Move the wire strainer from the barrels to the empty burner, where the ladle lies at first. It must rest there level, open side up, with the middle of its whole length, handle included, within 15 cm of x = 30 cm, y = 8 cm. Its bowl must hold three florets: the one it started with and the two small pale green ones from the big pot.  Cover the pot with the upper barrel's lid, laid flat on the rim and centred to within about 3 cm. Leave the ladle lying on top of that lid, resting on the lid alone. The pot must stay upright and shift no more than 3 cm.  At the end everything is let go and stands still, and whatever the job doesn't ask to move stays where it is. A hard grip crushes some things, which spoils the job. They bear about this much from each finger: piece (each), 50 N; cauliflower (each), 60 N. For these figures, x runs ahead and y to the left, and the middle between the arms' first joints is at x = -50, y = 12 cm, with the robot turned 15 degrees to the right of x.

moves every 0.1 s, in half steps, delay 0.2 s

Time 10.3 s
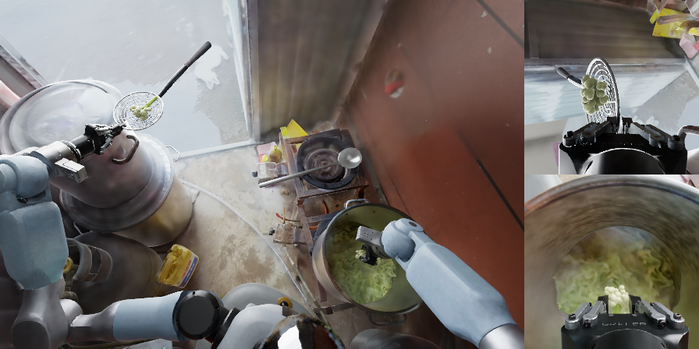C564 R590735289501600505534495594028e602606213 L402665373538545580474589462007e378680236

R498426520506492498490 L640516489502522499494
R498428520506492498490 L640522483502522499494
R498426520506492498490 L641526480502522499494
R497428522506492498490 L638530477500520500494
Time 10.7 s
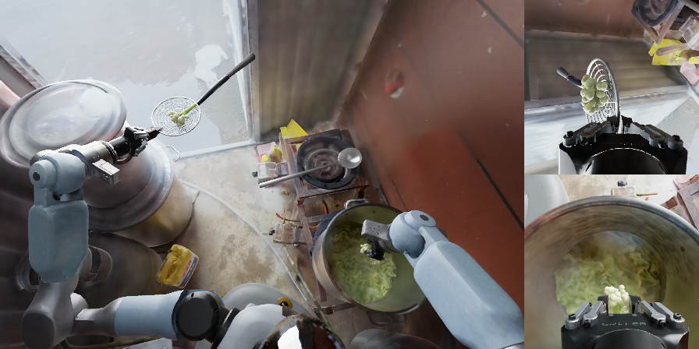C564 R589721291501600508529492595028e598602207 L430669371550545574469589467007e378682240

R496428527508492497490e502498480 L637532473500520500494e501510523
R494430532508492497490e506502487 L633534470502518499494e501510521
R489432537506492500490 L633536468502518499494
R486440547508490499490 L633540464501518502494
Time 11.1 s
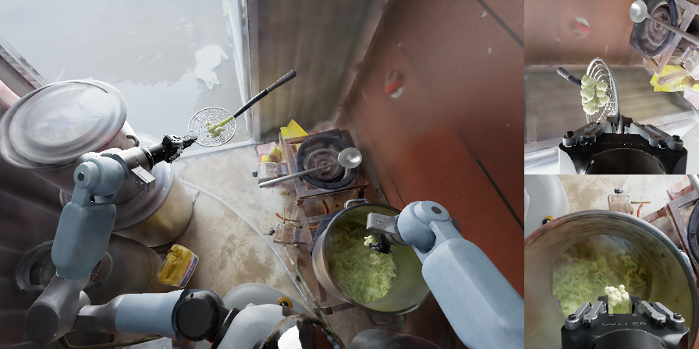C564 R588707295502599511523489597028e597600204 L457676367560544567466590472007e378683243

R486446553508490499490 L633542462501518502494
R481456557508490499490 L631542463500518500494
R481464563508490499490 L629542463500518500494
R480474566506490500490e512514542 L629542463500518500494
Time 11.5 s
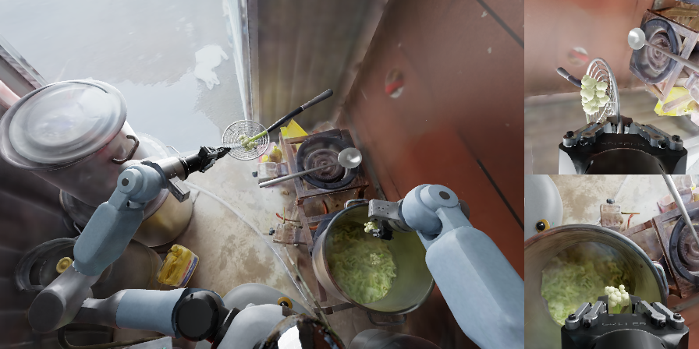C564 R585697305501599516516484597028e596601206 L483684360567544560462589476007e379683250

R479482568507492502490e518518547 L630542461500516500494
R475490570508492504490 L628544461500516500494
R477494571509492501490 L630542459500518500494
R477498571509492501490 L628542461498518501494
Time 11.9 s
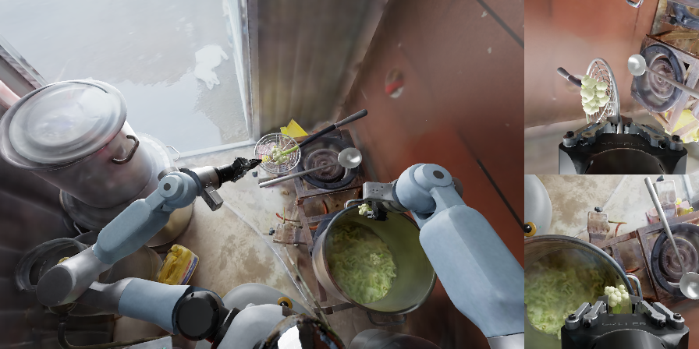C564 R580693318499598520510480597028e597603215 L508692354573544553460590481007e382681264

R477500571507492502490e511526553 L628542461500518500494
R477500571506492500490e517532556 L625542463500516500494
R473500570507492502490 L624542461500516500494
R474504568507492502490 L619538464500516500494
